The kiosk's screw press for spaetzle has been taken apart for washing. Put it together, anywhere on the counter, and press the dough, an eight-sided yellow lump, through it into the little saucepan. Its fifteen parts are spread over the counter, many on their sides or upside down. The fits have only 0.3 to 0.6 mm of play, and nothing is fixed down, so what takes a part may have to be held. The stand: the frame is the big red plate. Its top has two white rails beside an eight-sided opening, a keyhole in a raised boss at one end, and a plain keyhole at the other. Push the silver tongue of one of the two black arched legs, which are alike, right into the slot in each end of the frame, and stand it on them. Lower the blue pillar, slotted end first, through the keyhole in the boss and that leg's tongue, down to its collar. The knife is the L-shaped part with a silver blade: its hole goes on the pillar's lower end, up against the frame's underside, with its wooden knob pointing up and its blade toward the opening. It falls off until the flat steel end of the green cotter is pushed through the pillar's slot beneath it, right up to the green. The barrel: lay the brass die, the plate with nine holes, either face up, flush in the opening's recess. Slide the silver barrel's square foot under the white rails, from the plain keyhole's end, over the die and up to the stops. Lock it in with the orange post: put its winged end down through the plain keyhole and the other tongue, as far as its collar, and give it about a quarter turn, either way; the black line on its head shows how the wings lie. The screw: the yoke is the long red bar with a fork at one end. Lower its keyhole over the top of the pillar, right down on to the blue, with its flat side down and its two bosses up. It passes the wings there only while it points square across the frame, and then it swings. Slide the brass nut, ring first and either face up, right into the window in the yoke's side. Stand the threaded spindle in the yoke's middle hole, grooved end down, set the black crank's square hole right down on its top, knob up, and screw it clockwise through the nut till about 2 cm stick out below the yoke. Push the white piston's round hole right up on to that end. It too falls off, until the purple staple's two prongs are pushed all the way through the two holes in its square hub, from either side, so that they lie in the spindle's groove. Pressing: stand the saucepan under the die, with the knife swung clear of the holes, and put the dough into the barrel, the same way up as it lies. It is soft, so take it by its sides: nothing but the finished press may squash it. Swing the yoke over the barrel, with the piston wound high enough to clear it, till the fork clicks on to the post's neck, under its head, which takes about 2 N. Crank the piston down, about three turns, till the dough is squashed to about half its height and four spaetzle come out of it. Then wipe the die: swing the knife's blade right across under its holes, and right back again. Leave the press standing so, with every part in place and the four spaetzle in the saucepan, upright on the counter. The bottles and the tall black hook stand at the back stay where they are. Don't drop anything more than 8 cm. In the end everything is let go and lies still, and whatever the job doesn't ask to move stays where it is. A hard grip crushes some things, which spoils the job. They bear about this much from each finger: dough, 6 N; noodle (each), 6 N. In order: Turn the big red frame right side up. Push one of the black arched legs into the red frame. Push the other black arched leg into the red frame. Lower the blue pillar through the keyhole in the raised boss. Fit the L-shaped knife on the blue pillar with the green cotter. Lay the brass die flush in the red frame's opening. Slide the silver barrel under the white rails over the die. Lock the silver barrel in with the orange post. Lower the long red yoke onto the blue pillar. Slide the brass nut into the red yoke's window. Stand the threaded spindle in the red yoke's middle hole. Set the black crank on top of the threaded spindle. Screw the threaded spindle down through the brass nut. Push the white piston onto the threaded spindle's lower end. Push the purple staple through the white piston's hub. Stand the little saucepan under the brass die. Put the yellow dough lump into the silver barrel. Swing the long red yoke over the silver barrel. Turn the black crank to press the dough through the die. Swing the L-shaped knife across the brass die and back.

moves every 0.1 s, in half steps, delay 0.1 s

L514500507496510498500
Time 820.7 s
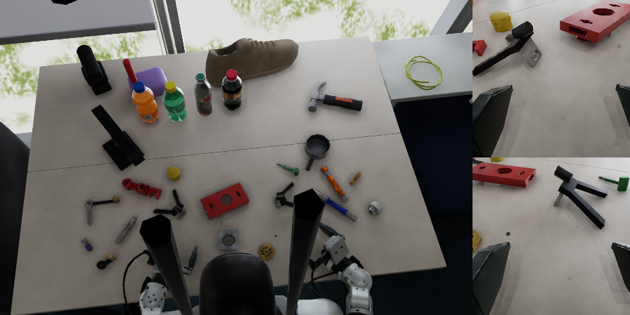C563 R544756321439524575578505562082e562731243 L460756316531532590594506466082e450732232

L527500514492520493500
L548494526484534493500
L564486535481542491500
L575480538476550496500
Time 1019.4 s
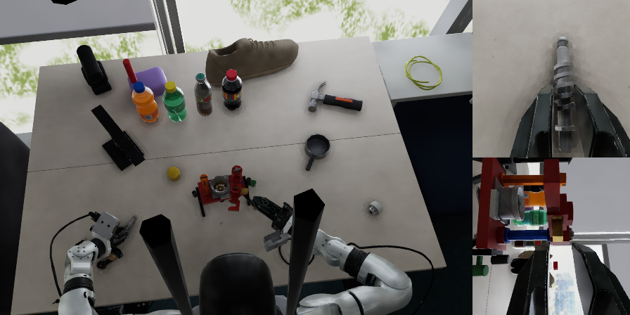C563 R508725335420500560502400502018e578709279 L419762326537571559587496450015e420707263

hold
hold
hold
hold
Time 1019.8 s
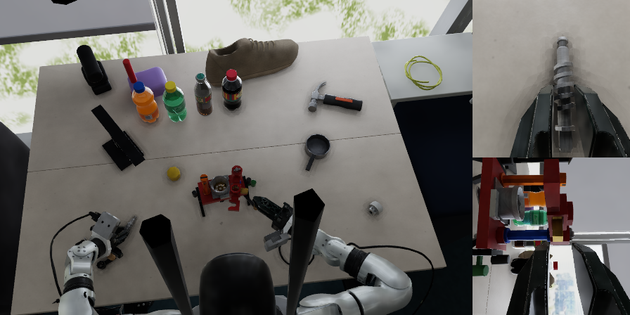C563 R508725335420500560502400502018e578709279 L419762326537572559587496450015e420706263

L500488500500502500490
L502474502502504500490
L515458509514522505490
L529446520528538506490
L548434528541558515490
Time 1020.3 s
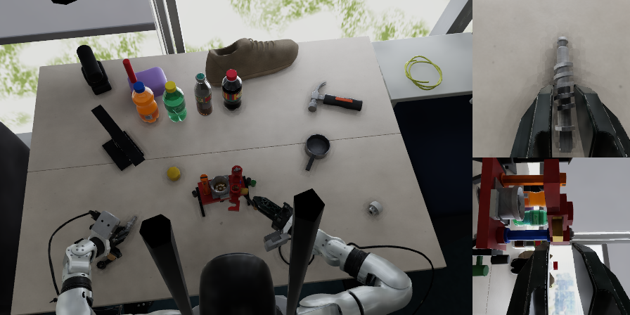C563 R508725335420500560502400502018e578709279 L422758327542570558581499442015e420705263

L560428529549570522490
L574424524550578528490
L579424520550580530490
L581428512548578534490
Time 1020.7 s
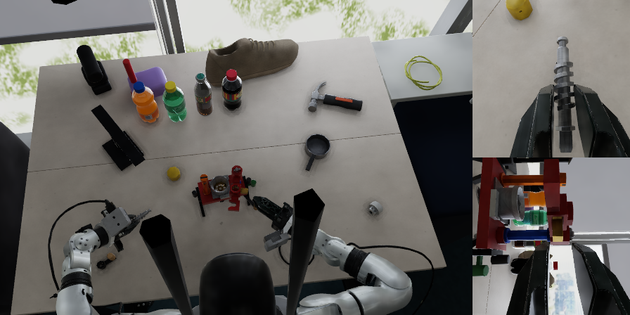C563 R508725335420500560502400502018e578709279 L433747331558562553548526416015e420704265

L581428510548578536490
L584432502545580537490
L582432502545578539490
L582438498545578539490
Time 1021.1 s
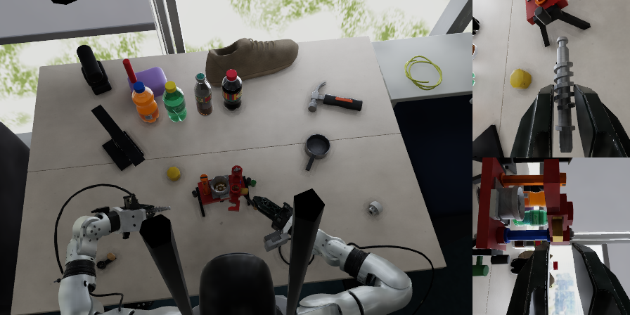C563 R508725335420500560502400502018e578709279 L447735333567563540499554416015e421703270

L581442496547576540490
L579446496547574540490
L577450496549574542490
L578452498553572542490
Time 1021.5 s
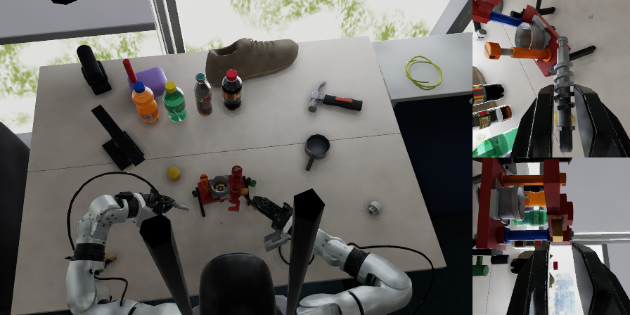C563 R508725335420500560502400502018e578709279 L461724334566569528452568445015e424702278

L578456500555570542490
L578458504557564544490
L577456510561560545490
L583460514563556545490
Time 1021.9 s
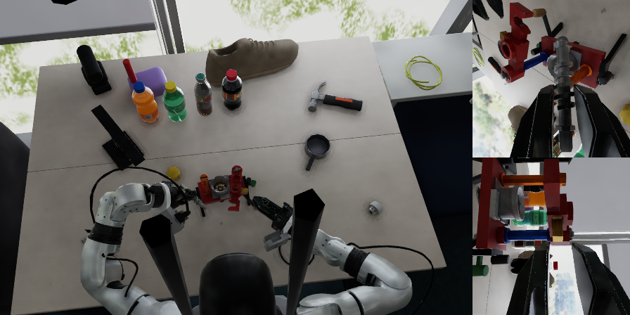C563 R508725335420500560502400502018e578709279 L476716335559576527422562493015e430700289

L585460518567552545490
L583462522567544547490e552462550
L578464524567538547490e553458542
L567474521559530542490
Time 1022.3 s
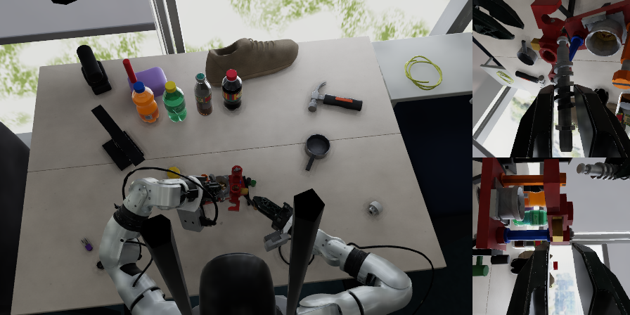C563 R508725335420500560502400502018e578709279 L490708338548577543413534536015e439696298

L561484517551526538490
L537490513542518529490
L523494510536514525490
L510494507523508514490
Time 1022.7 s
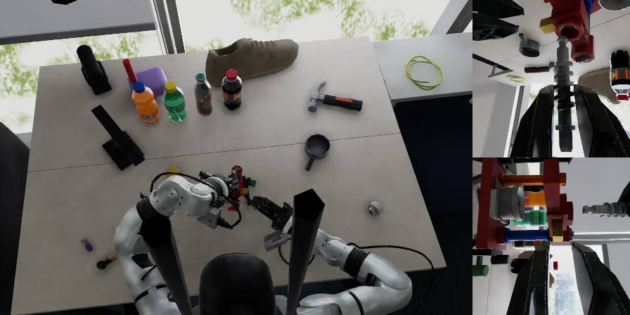C563 R508725335420500560502400502018e578709279 L498708340539572557415505552015e445693302

L508494503514506507490e502490500
L506494500506504502490e498490500
L506494500
L508492499
